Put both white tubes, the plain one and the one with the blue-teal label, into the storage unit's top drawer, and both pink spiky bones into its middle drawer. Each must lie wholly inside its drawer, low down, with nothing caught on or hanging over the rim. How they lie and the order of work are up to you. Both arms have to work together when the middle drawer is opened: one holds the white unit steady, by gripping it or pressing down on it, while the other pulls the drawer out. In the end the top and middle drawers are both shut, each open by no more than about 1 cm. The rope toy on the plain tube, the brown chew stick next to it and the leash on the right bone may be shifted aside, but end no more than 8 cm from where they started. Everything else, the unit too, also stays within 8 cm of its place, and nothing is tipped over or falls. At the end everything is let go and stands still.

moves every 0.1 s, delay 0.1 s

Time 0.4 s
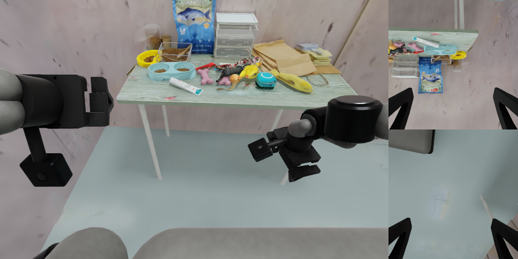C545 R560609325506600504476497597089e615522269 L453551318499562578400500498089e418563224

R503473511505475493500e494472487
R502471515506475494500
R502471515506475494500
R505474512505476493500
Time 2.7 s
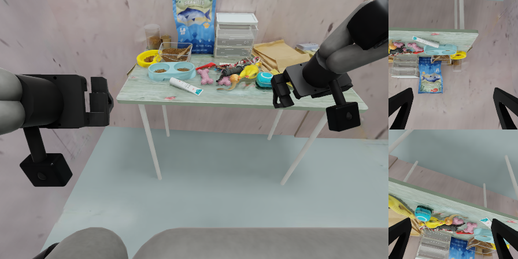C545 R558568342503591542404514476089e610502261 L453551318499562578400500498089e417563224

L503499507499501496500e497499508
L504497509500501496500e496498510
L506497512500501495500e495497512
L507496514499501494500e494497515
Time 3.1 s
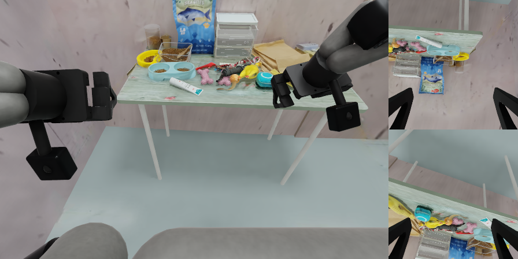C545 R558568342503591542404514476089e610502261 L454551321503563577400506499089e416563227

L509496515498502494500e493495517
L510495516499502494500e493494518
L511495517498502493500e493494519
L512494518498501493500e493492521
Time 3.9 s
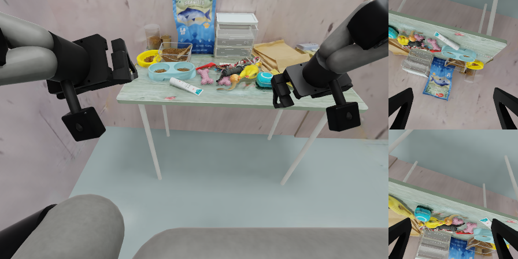C545 R558568342502591542404514476089e610502261 L463549335520567571404528501089e411558242

L515494518495500494500e495483522
L516495517494500495500e495480521
L516496516494499496500e496478521
L515496515494498497500e497477519
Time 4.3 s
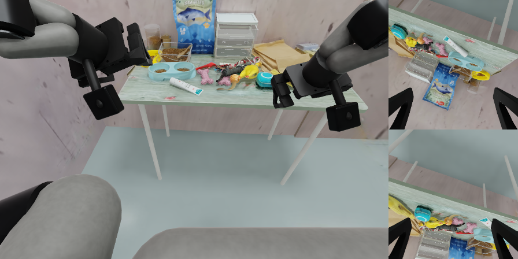C545 R558568342502591542404514476089e610502261 L469548343528571564407538498089e409551250

L514497514493498497500e498475517
L512497512493497498500e499473515
L510498511493496498500e500473513
L509500510493495499500e501472511
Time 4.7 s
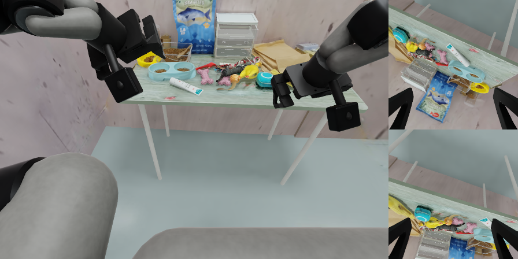C545 R558568342502591542404514476089e610502261 L475549348530577556410542490089e408541257

L507501508493494499500e502471508
L505500505493494500500e502471506
L503503503492493500500e503471504
L499503502492491501500e504471501
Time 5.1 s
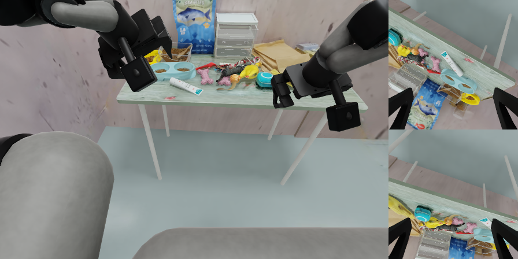C545 R558568342502591542404514476089e610502261 L478552351528584547413543476089e409531260

L496502500493491502500e505471498
L494503498493490502500e505472495
L491504497494489502500e506473492
L489504495494489502500e506474490
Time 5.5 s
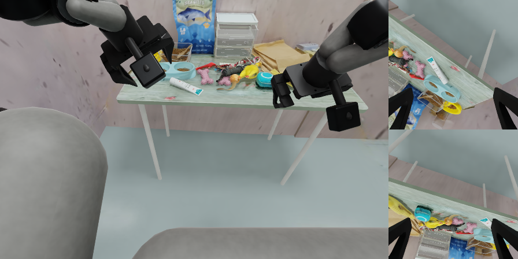C545 R558568342502591542404514476089e610502261 L477556350522589539417538458089e411520260

L487505492494488502500e506476488
L486504491495488502500e506478486
L485505490495488502500e507480485
L485508487494488501500e507483485
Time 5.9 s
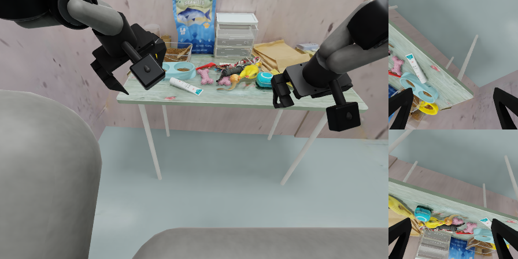C545 R558568342502591542404514476089e610502261 L471559347513593533425531441089e413511255

L484505487496488502500e507484483
L484503486496488502500e507485482
L485504486496488501500e507488482
L484505486497488501500e507490482
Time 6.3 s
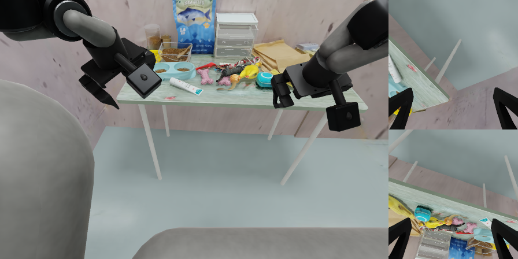C545 R558568342502591542404514476089e610502261 L465564341507596527437525427089e415505249

L486505485497489501500e506491482
L487503486498490501500e506493483
L488502487498491501500e506494483
L488504487498492500500e505496485
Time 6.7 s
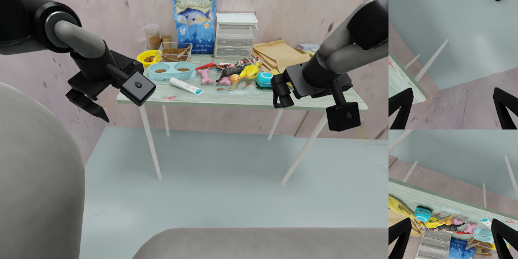C545 R558568342502591542404514476089e610502261 L460567334504598521449520417089e418502243

L489502489499493500500e505496486
L490502490499493501500e504497488
L492501493500494501500e503498490
L494502493499495500500e502499492
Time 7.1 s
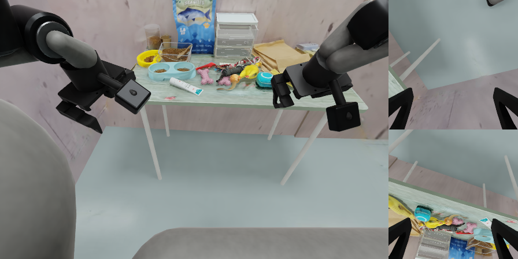C545 R558568342502591542404514476089e610502261 L457569329502598518457517412089e419500238

L495501496500496500500e502499494
L497500498e501500496
L498499499e501500498
L499498501
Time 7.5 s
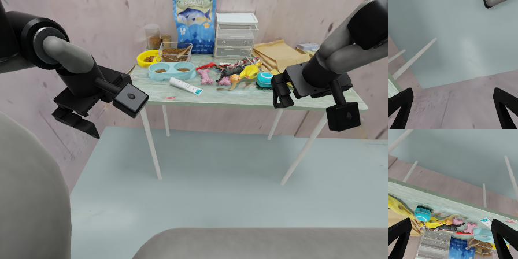C545 R558568342502591542404514476089e610502261 L456570326501599517460516410089e420500236

L498499502
L499499502
L499499502
L499499502
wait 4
B505499500
B510498501
B514497501
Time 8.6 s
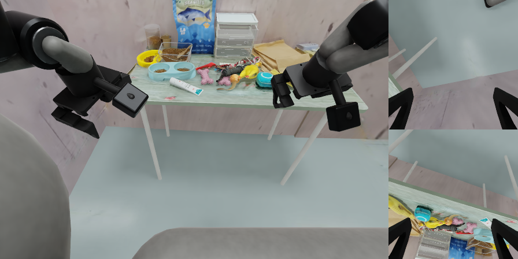C545 R558568342502591542404514476089e610502261 L455570327501598518461517410089e420500236

B518496500
B519496500
B519496500
B519496500
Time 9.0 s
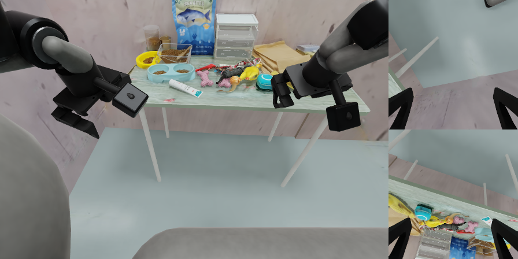C547 R555568342503591542404514476089e607503260 L453571327501598518460517410089e417501236

B519496500
B519496500
B519496500
B519496500
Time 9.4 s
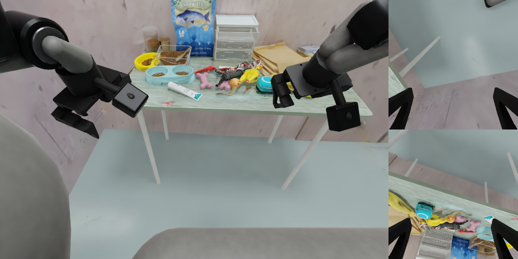C546 R558570340503591542404514477089e609505258 L455573325501598518460517410089e419503234

B519496500
B519496500
B519496500
B519496500
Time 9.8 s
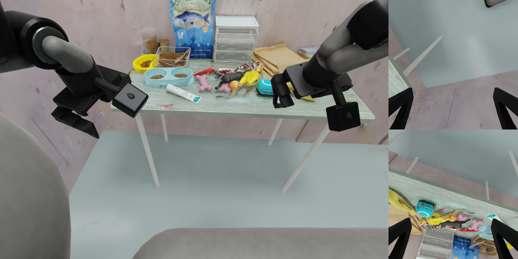C546 R555567343503591542404514477089e606501262 L452569329501598518460517410089e416499238

B519496500
B519496500
B519496500
B519496500
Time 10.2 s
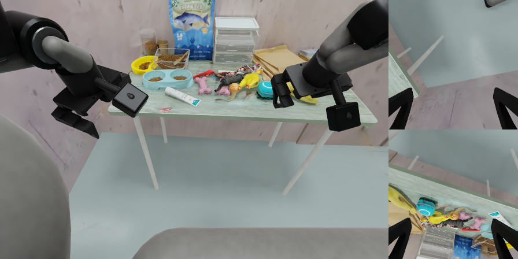C546 R563569339503591542404514477089e614503258 L460571325501598518460517410089e424501234

B519496500
B519496500
B519496500
B519496500
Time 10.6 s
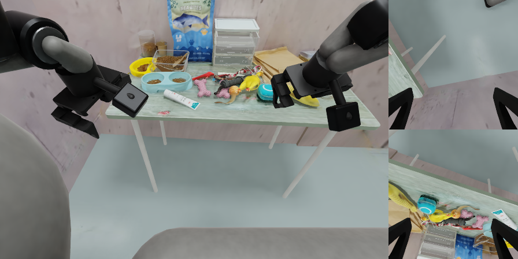C546 R556573345503591542404514477089e608507264 L453575330501598518460517410089e417506239

B519496500
B519496500
B519496500
B519496500
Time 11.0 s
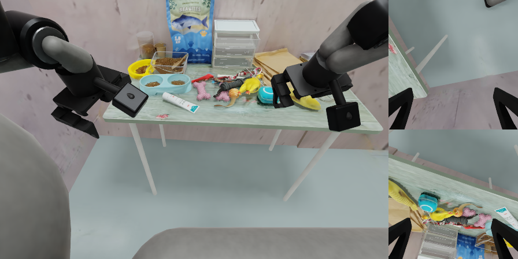C546 R557570340503591542404514477089e608505258 L454573326501598518459517410089e418503235

B519496500
B519496500
B519496500
B519496500
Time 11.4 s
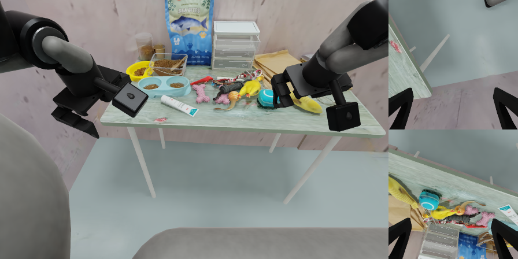C546 R557569341503591542404514477089e608503259 L454571327501598518460517410089e418501236

B519496500
B519496500
B519496500
B519496500
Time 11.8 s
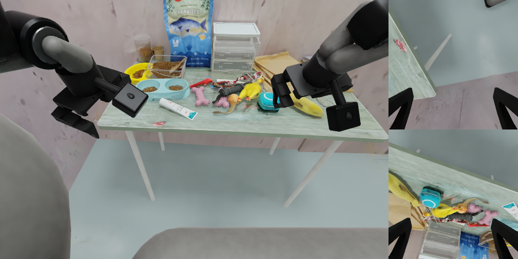C546 R555570341503591542403514478089e606504259 L452572328501598518459517410089e415502237

B519496500
B519496500
B519496500
B519496500
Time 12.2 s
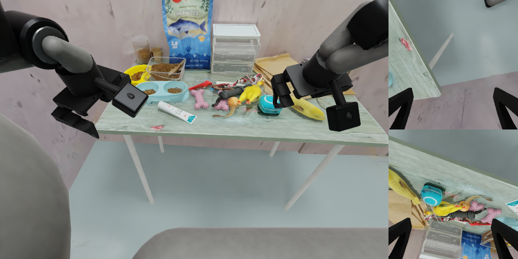C546 R556572337503591542404514476089e608506256 L453574322501598518460517410089e417504231

B519496500
B519496500
B520496500
B520496500
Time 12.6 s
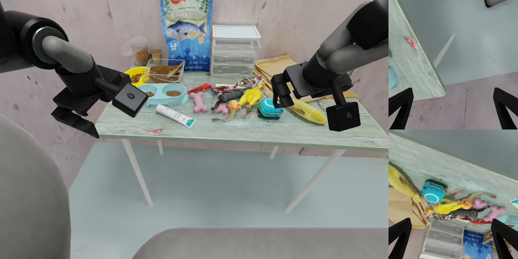C546 R558568341503591542404514477089e610502259 L455570326501598518460517410089e419501235

B519495500
B519495500
B519496500
B519496500
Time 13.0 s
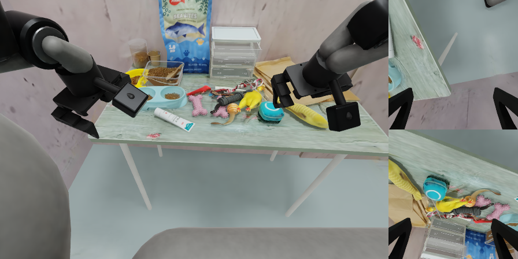C546 R559568340503591542404514477089e610502258 L456570326501598518459517410089e419500236

B519496500
B519496500
B519496500
B519496500
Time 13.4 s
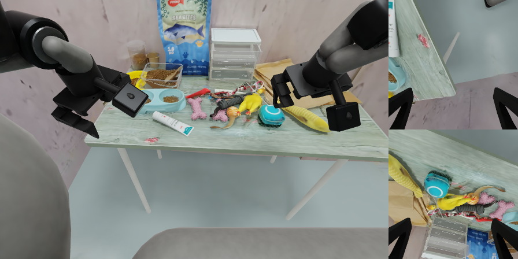C546 R554569341503591542404514476089e606503260 L451571326501598518460517410089e416501235

B519496500
B519496500
B519496500
B519496500
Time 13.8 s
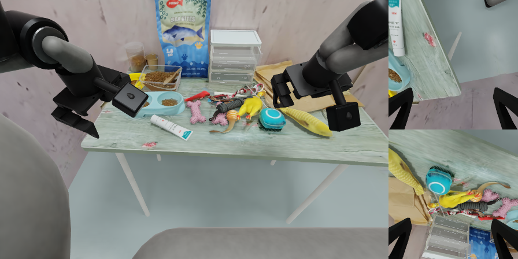C546 R558570340503591542404514477089e609505258 L455573325501598518460517410089e419503235

B519496500
B519496500
B519496500
B519496500
